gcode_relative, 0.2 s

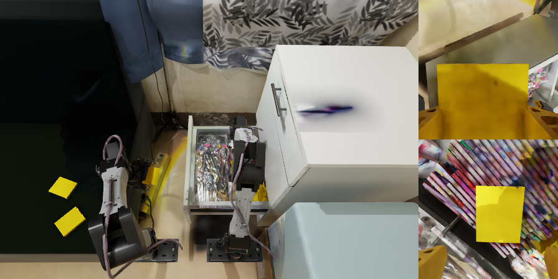R 433 -219 320, 16 -17 -97, -74 -67 0, 79. L 265 181 440, 35 -33 -87, 88 -21 43, 60. Camera -117 -44 1299, 54 -2 -84, 0 -100 2

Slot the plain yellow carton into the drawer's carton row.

T1 G91 G1 X-9.1 Y19.3 Z10.6 A2.7 B0.1 C4.7 S80.0
T2 G91 G1 X4.5 Y-5.5 Z-2.3 A-1.6 B1.1 C0.9 S47.5
